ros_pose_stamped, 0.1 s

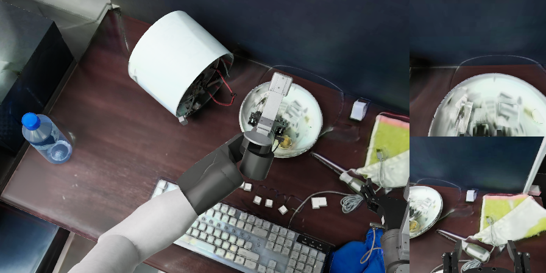R 472 -215 159, 82 13 -56, 15 -99 0, 70. L 587 72 25, 66 1 -75, 2 -100 0, 51. Camera 113 54 1089, 32 13 -94, 38 -92 0
right_pose: {position: {x: 0.4720, y: -0.2151, z: 0.1592}, orientation: {x: -0.880, y: -0.066, z: -0.468, w: 0.038}}
right_gripper: {position: 0.0704}
left_pose: {position: {x: 0.5874, y: 0.0722, z: 0.0252}, orientation: {x: -0.936, y: -0.010, z: -0.351, w: 0.002}}
left_gripper: {position: 0.0513}

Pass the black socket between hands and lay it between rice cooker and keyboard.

left_pose: {position: {x: 0.5815, y: 0.0714, z: 0.0433}, orientation: {x: -0.934, y: -0.004, z: -0.357, w: 0.000}}
left_gripper: {position: 0.0109}
